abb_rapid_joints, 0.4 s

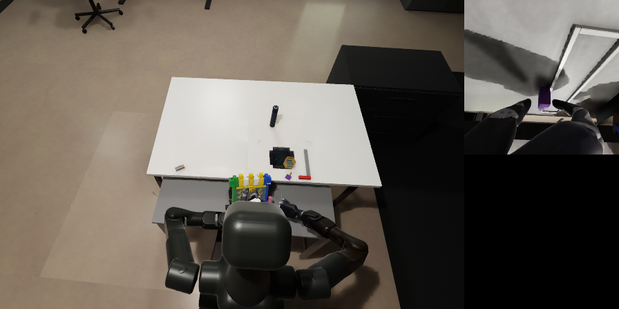R joints -33 -50 67 7 -103 -4 -19, 427 -217 -59, 63 3 -77, -8 100 -2, 27, tips -10 86 173, -11 132 186, -17 88 124, -37 96 123, -56 103 119. L joints -49 26 -84 -11 136 3 -29, 440 -30 91, 100 -3 -4, -4 -99 -11, 35, tips -10 92 166, -12 152 169, 6 108 114, 22 106 114, 43 109 112. Camera -90 49 1281, 53 3 -85, 6 -100 1
T_ROB_R: MoveAbsJ [-33.1,-49.9,66.8,7.2,-102.8,-4.0,-19.2], vmax, fine, tool0;
T_ROB_R: g_MoveTo 26.9;
T_ROB_R: Set_thumb [-9.9,86.1,172.8];
T_ROB_R: Set_index [-10.6,132.4,186.2];
T_ROB_R: Set_middle [-16.8,88.4,124.3];
T_ROB_R: Set_ring [-36.7,96.4,123.3];
T_ROB_R: Set_little [-56.1,102.9,119.4];
T_ROB_L: MoveAbsJ [-48.7,25.5,-84.0,-10.7,135.5,3.4,-28.8], vmax, fine, tool0;
T_ROB_L: g_MoveTo 35.1;
T_ROB_L: Set_thumb [-10.4,92.2,165.8];
T_ROB_L: Set_index [-12.0,152.2,169.1];
T_ROB_L: Set_middle [6.1,108.5,113.8];
T_ROB_L: Set_ring [22.4,106.3,113.7];
T_ROB_L: Set_little [42.8,108.7,112.5];

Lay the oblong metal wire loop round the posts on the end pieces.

T_ROB_R: MoveAbsJ [-33.4,-48.9,67.0,8.7,-103.5,-3.6,-19.9], vmax, fine, tool0;
T_ROB_R: g_MoveTo 0.0;
T_ROB_R: Set_thumb [-10.0,90.6,170.9];
T_ROB_R: Set_index [-10.5,125.7,184.3];
T_ROB_L: g_MoveTo 41.4;
T_ROB_L: Set_thumb [-10.4,92.6,165.7];
T_ROB_L: Set_index [-12.0,151.7,169.0];
